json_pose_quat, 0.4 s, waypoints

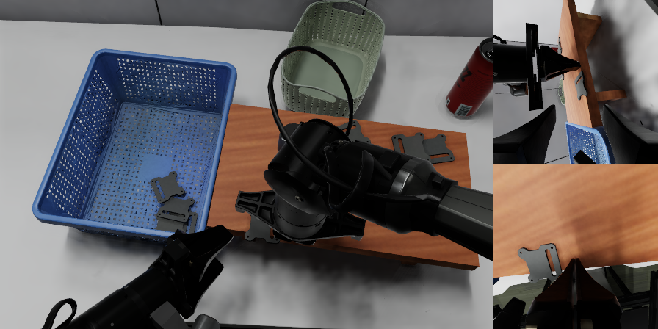R 212 -41 131, 10 -3 -99, -21 -98 1, 0. L 172 55 150, 68 -65 -33, -27 19 -94, 57. Camera -2 11 691, 48 2 -88, 5 -100 0
{"right": {"position": [0.212, -0.041, 0.131], "rotation": [0.009, 0.993, -0.103, 0.051], "gripper": 0.000}, "left": {"position": [0.172, 0.055, 0.150], "rotation": [0.215, -0.340, 0.741, -0.538], "gripper": 0.057}}

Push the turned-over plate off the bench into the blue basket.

{"right": {"position": [0.213, -0.032, 0.135], "rotation": [0.007, 0.992, -0.107, 0.072]}, "left": {"position": [0.128, 0.063, 0.154], "rotation": [0.055, -0.553, 0.627, -0.545], "gripper": 0.058}}
